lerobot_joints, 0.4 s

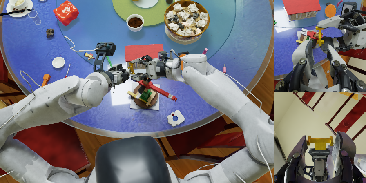R joints -124 57 131 -96 162 34 20, 452 6 367, 22 89 -41, -76 -10 -64, 50. L joints -35 -44 -4 -112 -58 57 -34, 424 31 402, 61 -45 -65, -23 -89 41, 25. Camera 58 -22 1139, 36 1 -93, 1 -100 -1
{"right_j1.pos": -123.8, "right_j2.pos": 57.5, "right_j3.pos": 130.9, "right_j4.pos": -95.7, "right_j5.pos": 161.5, "right_j6.pos": 33.9, "right_j7.pos": 20.4, "right_grip.pos": 40, "left_j1.pos": -34.7, "left_j2.pos": -44.4, "left_j3.pos": -3.8, "left_j4.pos": -112.2, "left_j5.pos": -58.0, "left_j6.pos": 56.6, "left_j7.pos": -34.3, "left_grip.pos": 20}

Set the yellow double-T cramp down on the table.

{"right_j1.pos": -123.8, "right_j2.pos": 57.5, "right_j3.pos": 131.0, "right_j4.pos": -95.7, "right_j5.pos": 161.5, "right_j6.pos": 33.9, "right_j7.pos": 20.4, "right_grip.pos": 7, "left_j1.pos": -37.1, "left_j2.pos": -46.4, "left_j3.pos": 2.3, "left_j4.pos": -111.2, "left_j5.pos": -62.8, "left_j6.pos": 53.2, "left_j7.pos": -28.7, "left_grip.pos": 21}
